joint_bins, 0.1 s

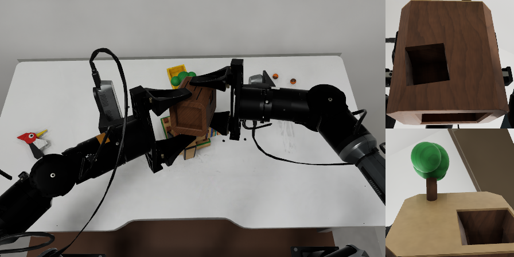R joints 22 84 -68 86 54 16, 287 -7 386, 22 96 -15, -42 -5 -91, 72. L joints -40 63 -58 -60 20 -50, 237 18 412, 49 -85 -17, 42 6 91, 85. Camera -1 4 850, 44 0 -90, -2 -100 -1

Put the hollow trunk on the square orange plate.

128 128 128 128 128 128 80 128 128 128 129 128 127 219
